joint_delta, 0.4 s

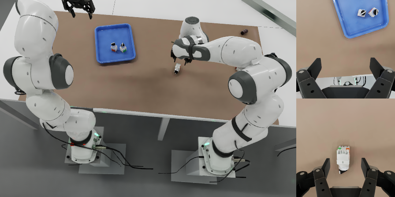R joints 19 7 8 -123 0 130 45, 489 -146 70, 0 0 -100, -28 -96 0, 65. L joints -3 -5 0 -91 -2 83 4, 509 407 361, -6 -3 -100, -7 -100 3, 87. Camera -283 16 1114, 43 2 -90, 8 -100 2

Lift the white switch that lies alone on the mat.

R503527503485493540517501
